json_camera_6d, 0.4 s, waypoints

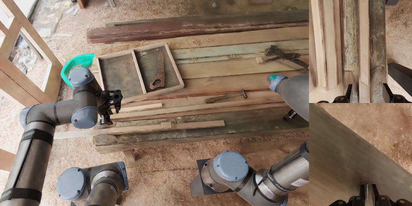R 725 80 1035, -1 52 85, -75 56 -35, 14. L -205 70 875, 11 51 85, 8 85 -52, 48. Camera 967, -2 -51 -86
{"right": {"position": [0.725, 0.080, 1.035], "rotation": [0.664, 0.641, -0.385, -0.748, 0.562, -0.354], "gripper": 0.014}, "left": {"position": [-0.205, 0.070, 0.875], "rotation": [0.990, -0.126, -0.056, 0.080, 0.853, -0.516], "gripper": 0.048}}

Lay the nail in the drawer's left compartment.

{"right": {"position": [0.725, 0.083, 1.040], "rotation": [0.657, 0.644, -0.392, -0.754, 0.560, -0.344], "gripper": 0.014}, "left": {"position": [-0.205, 0.071, 0.875], "rotation": [0.990, -0.127, -0.056, 0.080, 0.853, -0.516], "gripper": 0.048}}
